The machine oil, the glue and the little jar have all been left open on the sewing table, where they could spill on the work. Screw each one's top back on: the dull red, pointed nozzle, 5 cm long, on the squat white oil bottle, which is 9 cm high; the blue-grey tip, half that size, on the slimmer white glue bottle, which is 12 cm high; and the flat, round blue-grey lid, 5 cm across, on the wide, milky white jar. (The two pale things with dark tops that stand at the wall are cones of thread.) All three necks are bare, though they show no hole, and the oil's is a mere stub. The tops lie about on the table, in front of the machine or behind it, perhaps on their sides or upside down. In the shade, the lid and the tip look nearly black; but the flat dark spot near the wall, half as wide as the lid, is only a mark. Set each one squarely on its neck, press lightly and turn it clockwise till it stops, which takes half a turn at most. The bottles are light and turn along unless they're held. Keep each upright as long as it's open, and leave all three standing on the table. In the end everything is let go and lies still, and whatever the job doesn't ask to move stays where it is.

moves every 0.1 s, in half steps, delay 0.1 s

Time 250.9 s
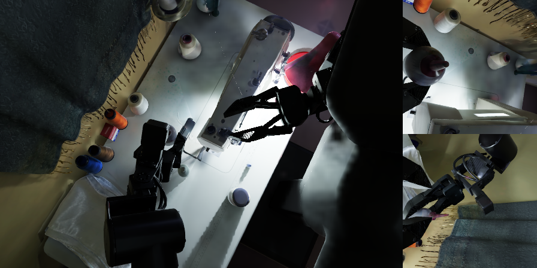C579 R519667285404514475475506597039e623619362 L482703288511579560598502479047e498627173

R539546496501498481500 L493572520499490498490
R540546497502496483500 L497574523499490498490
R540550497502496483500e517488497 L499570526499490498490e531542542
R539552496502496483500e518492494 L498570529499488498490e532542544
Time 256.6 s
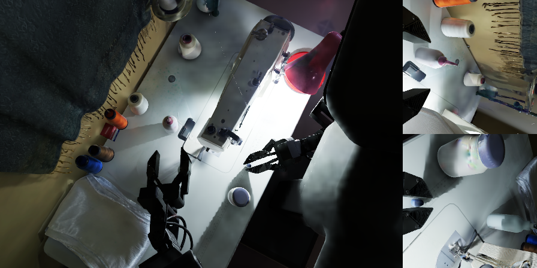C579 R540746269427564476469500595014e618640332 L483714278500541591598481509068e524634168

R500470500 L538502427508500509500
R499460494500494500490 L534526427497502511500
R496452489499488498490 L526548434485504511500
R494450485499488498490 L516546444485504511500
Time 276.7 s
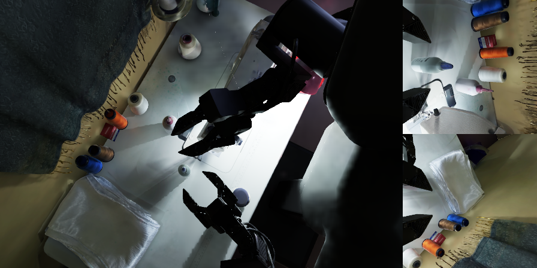C579 R491664276430565472463499593036e597647329 L498721258447560560574498567068e530625157

hold
hold
hold
hold
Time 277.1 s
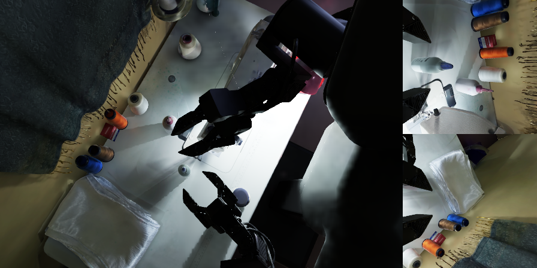C579 R491664276430565472463499593036e597647329 L498721258447560560574498567068e530625157

done
